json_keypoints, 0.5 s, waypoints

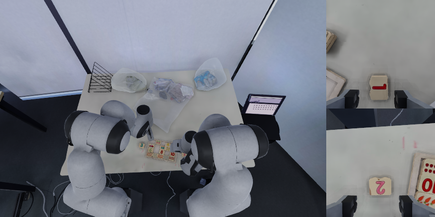R 281 -162 46, 1 0 -100, 0 100 0, 50. L 430 86 42, 0 0 -100, 94 33 0, 41. Camera -12 -31 1158, 48 1 -88, 2 -100 -1
{"right": {"points": [280.4, -162.8, 165.8, 280.9, -197.6, 45.7, 281.3, -127.4, 45.9]}, "left": {"points": [429.9, 86.0, 161.8, 458.3, 96.0, 41.7, 400.8, 75.7, 41.9]}}

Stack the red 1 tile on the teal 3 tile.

{"right": {"points": [275.9, -160.6, 132.8, 276.9, -195.6, 12.7, 276.0, -125.3, 12.8]}, "left": {"points": [433.2, 84.0, 132.8, 461.3, 94.7, 12.7, 404.1, 72.8, 12.9]}}
